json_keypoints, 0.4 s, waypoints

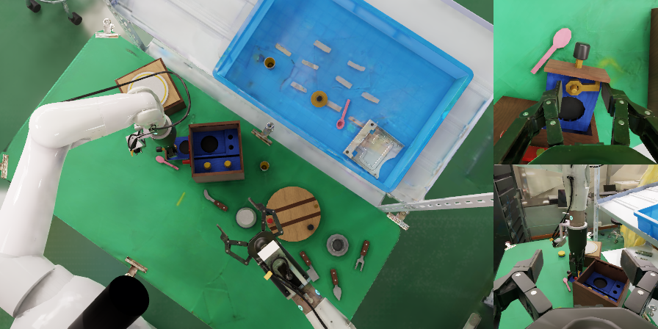R 371 -66 377, 21 97 -11, 98 -22 -1, 93. L 435 230 50, 0 0 -100, 60 80 0, 50. Camera 329 -141 1539, 13 10 -99, 60 -80 0
{"right": {"points": [345.0, -182.4, 390.1, 315.4, -53.6, 378.1, 426.1, -78.2, 376.5]}, "left": {"points": [434.9, 230.7, 169.9, 455.9, 258.2, 49.8, 413.6, 202.2, 50.0]}}

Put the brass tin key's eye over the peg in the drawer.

{"left": {"points": [435.5, 232.0, 213.6, 456.2, 259.1, 93.5, 414.7, 204.0, 93.7]}}
